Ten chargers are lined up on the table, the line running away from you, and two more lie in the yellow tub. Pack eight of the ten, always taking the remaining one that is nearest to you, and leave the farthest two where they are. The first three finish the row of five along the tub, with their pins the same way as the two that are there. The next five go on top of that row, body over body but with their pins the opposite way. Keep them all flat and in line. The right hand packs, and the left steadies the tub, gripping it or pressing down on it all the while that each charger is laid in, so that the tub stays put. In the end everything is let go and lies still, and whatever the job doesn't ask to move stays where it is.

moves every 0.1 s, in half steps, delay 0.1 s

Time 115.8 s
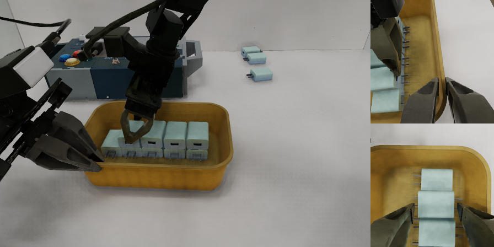C537 R473565336460592505508498600055 L470560312572570501486516402007

R497468500
R501438506
R502412514
R524404539
R546406564504500505500
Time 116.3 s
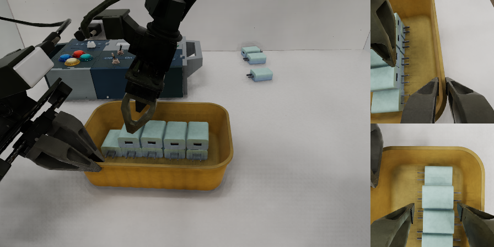C537 R476556336462592503508500600055 L470560312572570501486516402007

R558432577502504504513
R556454576502506504513
R550470567502506501508
R548474563498516496500
R549476566494524491500
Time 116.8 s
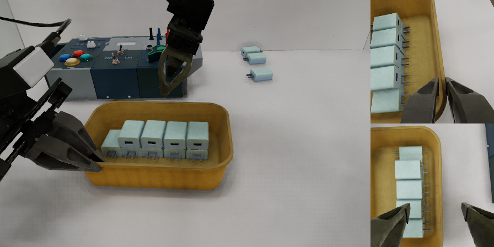C537 R489549349463593503513502599067 L470560312572570501486516402007

R536480553495520494500
R539486552494522491500
R546494557491528489500
R534496546492522490500
R540496550492522490500
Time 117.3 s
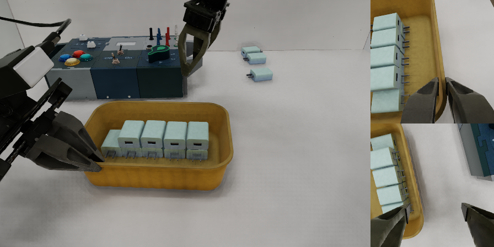C537 R500548360471596503532507594067 L470560312572570501486516402007

R546494557491528489500
R535494544492522490500
R540494550492524490500
R544494555491526489500
R534494546492520490500
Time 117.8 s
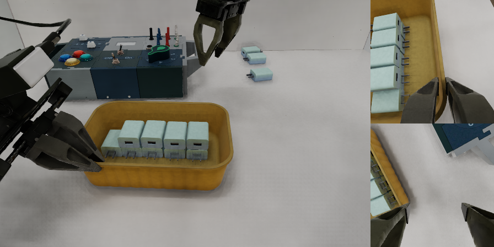C537 R510548369481598499550511586067 L470560312572570501486516402007

R542494552492524490500
R546494557491528489500
R534492546494520491500
R543492550492522490500
R547492555490528486500
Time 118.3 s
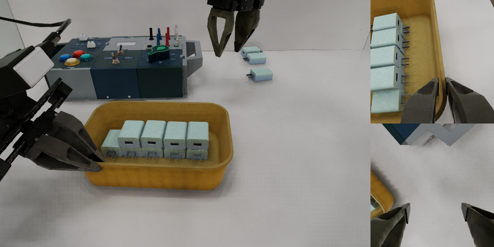C537 R520549379489599494567512574067 L470560312572570501486516402007

R537492545492522490500
R543492550492522490500
R546490557492526487500
R535490547494522491500
R542490549492524490500
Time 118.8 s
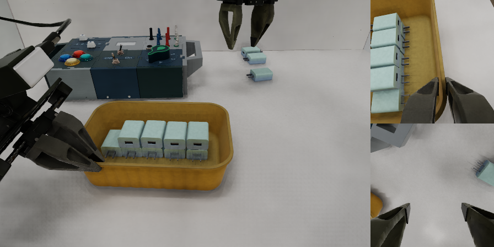C537 R531549389498599486582510556067 L470560312572570501486516402007

R549490556492526487500
R539490545494520491500
R544496548494524488500
R548502553492528487500
R536502543494522491500
